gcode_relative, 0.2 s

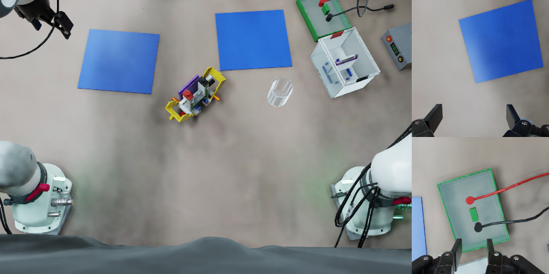R 652 -462 177, 0 -1 -100, 5 -100 1, 37. L 398 434 293, 0 0 -100, -32 -95 0, 88. Camera -172 1 1146, 29 0 -96, 1 -100 1

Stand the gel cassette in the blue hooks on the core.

T1 G91 G1 X-23.9 Y-3.7 Z5.9 A0.0 B0.1 C-8.3 S37.6
T2 G91 G1 X0.0 Y0.0 Z0.0 A0.0 B0.0 C0.0 S88.2
